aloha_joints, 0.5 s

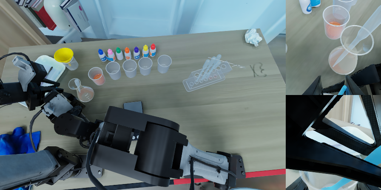R joints 75 137 67 61 27 4, 222 307 52, 66 73 -14, 74 -67 1, 54. L joints 42 89 52 -62 47 95, 244 284 98, 41 -62 -67, -78 -62 9, 26. Camera 55 -6 553, 34 1 -94, 0 -100 -1
[0.737, 1.549, 0.910, -1.087, 0.827, 1.661, 0.27, 1.312, 2.394, 1.177, 1.062, 0.469, 0.061, 0.55]

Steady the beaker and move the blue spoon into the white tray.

[0.736, 1.554, 0.909, -1.028, 0.835, 1.627, 0.25, 1.312, 2.394, 1.177, 1.062, 0.469, 0.061, 0.49]
